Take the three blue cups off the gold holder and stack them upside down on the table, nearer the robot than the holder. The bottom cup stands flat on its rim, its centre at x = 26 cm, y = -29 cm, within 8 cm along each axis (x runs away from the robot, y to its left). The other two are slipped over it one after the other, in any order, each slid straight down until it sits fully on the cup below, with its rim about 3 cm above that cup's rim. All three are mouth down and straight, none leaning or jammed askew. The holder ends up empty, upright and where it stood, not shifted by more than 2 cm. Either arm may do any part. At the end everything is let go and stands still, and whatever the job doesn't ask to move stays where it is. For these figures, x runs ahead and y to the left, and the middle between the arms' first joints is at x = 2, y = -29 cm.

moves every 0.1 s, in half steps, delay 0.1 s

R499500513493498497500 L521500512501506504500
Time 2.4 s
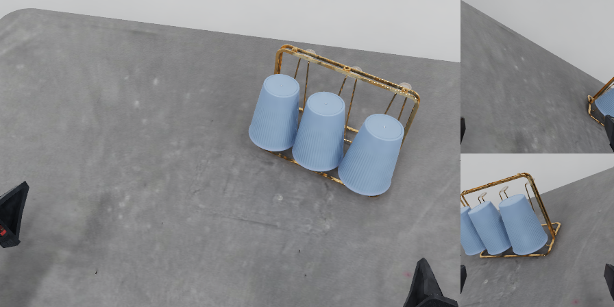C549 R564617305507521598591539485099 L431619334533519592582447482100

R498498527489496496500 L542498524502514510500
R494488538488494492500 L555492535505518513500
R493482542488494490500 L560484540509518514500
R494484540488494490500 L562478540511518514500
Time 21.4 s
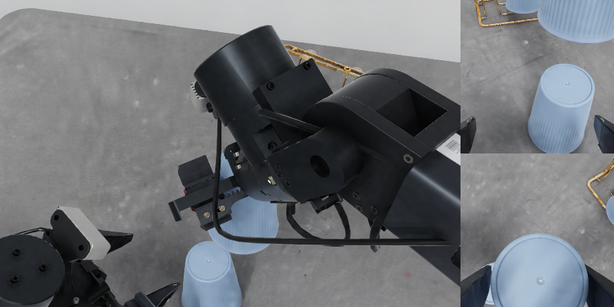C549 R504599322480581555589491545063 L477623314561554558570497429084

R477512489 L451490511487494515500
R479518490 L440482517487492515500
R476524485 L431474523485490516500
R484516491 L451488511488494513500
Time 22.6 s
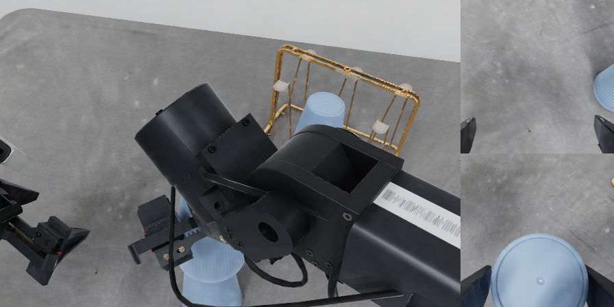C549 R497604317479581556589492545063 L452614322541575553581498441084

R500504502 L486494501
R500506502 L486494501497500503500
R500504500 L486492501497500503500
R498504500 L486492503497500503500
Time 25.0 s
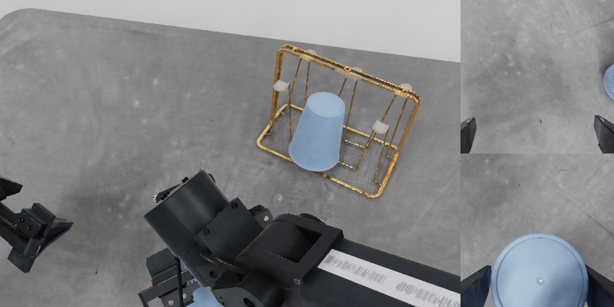C549 R496627317481581555589491544063 L449612323538577551581498442084

R498508502
R498504502
R500502502500500500522
R500502502500500500522
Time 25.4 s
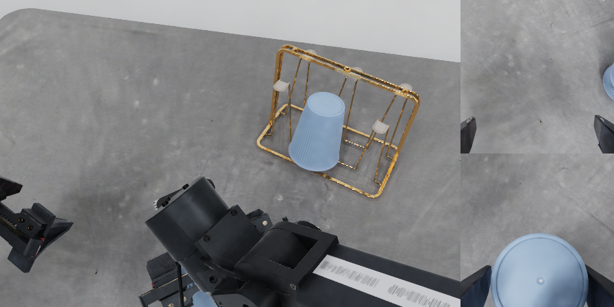C549 R496629317480581556589491544075 L449612323538577551581498442084

R502502500500500500515
R502502500
hold
hold
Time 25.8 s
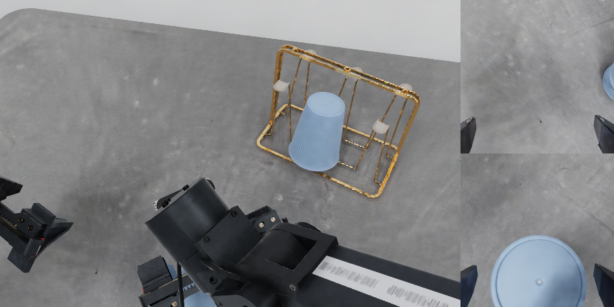C549 R496629317480580556589491544083 L449612323538577551581498442084

hold
R503478495
R506454489
R517426494500502502500
R527416502500506502500
R540448526498514500500
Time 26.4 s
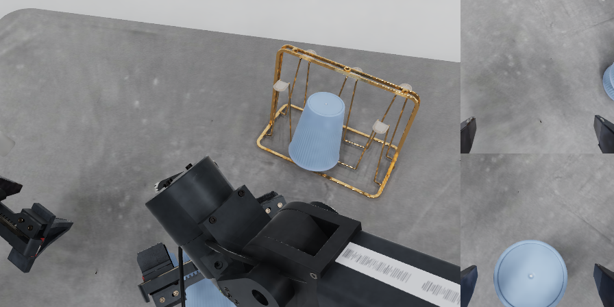C549 R499615318481580557591492541083 L449612323538577551581498442084

R548484543498518500500
R550502553496518501500
R542500554499516504500
R541498557501516504500
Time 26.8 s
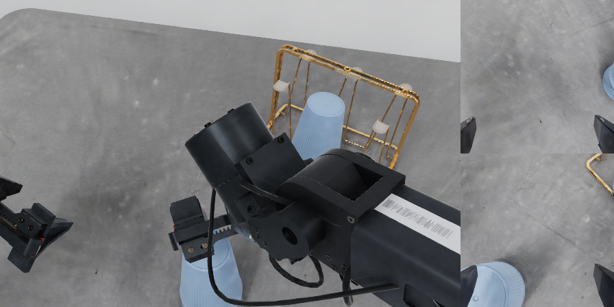C549 R509614327488580558595492530083 L449612323538577551581498442084

R539498559501516504500
R539496559501516506500
R539496559501516506500
R539498559499514504500
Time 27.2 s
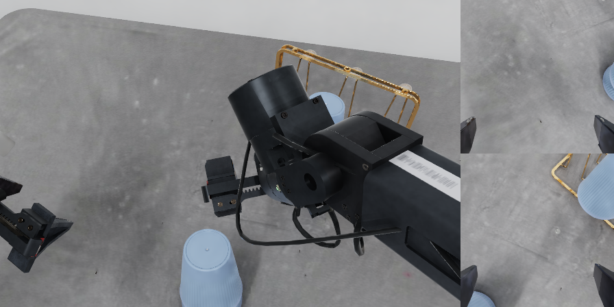C549 R518614338494580560598494517083 L449612323538577551581498442084

R540498561499514504500
R541500559501516504500
R543500556501516504500
R541500557501516506500
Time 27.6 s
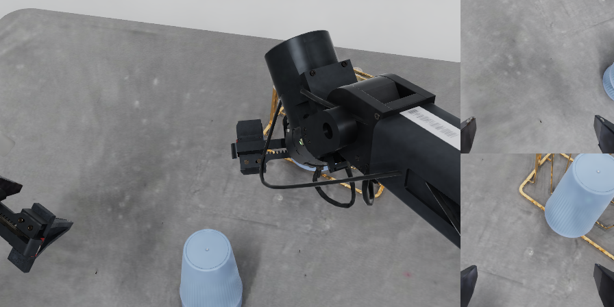C549 R527615350501580560600495505083 L449612323538577551581498442084

R536498554501514506500
R528500545499512504500
R517500533499510504500
R513502524499508504500
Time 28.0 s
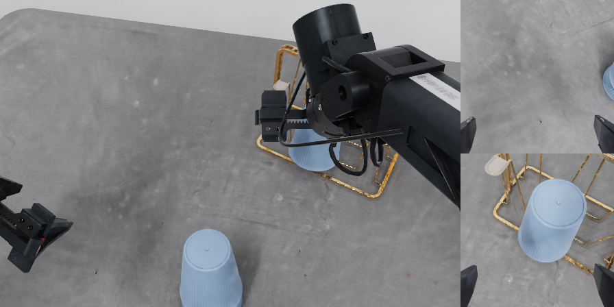C549 R534614360505579561600497495083 L449612323538577551581498442084

R512502520498506502500
R512502518498504502500
R509504514498504502500
R507504513
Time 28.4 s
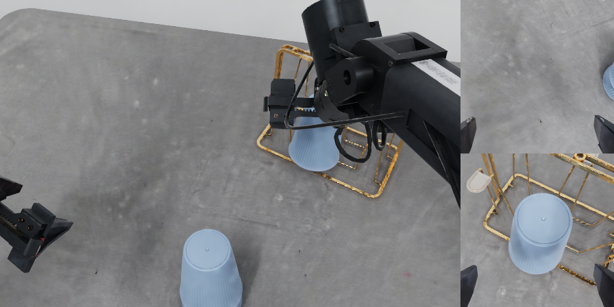C549 R537614363507579560600498492083 L449612323538577551581498442084

R505502513498502502500
R505502513498504502500
R502504508
R501504506
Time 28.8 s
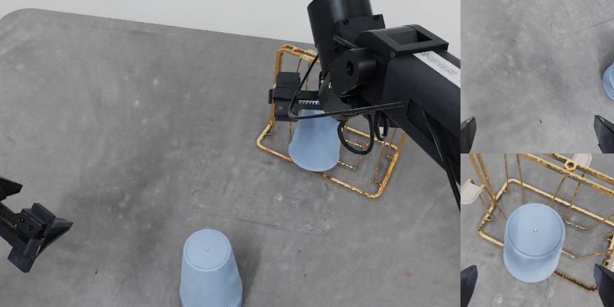C549 R538614365508580560599498490083 L449612323538577551581498442084

R501502506
R501504504
R498504500
R496504501
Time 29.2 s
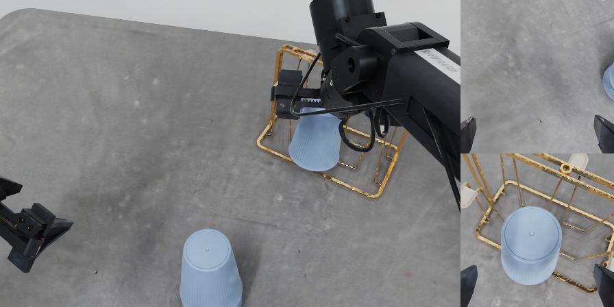C549 R539614366508580560599498489083 L449612323538577551581498442084

R496504501
R496504501
hold
hold
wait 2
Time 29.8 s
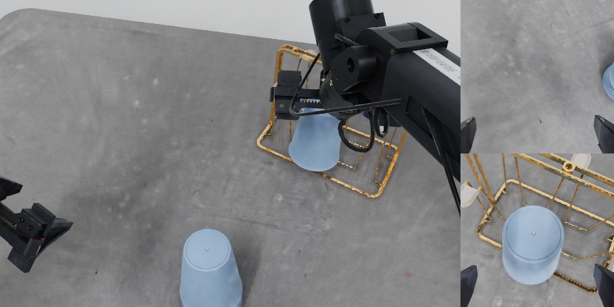C549 R538614366507580560599499489083 L449612323538577551581498442084

R499516513
R499532523
R502548536
R503550542
R502544538
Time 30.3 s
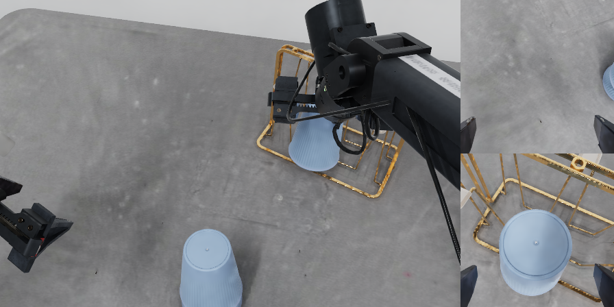C549 R539623371508581558599499489083 L449612323538577551581498442084

R501530533
R501514522
R501510516
R500504510
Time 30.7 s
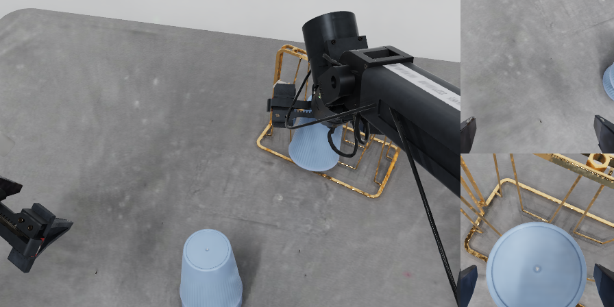C549 R539628375507580559599499489083 L449612323538577551581498442084

R500504508
R501500506502500502465
R501500504502500502465
R500500502502500500478
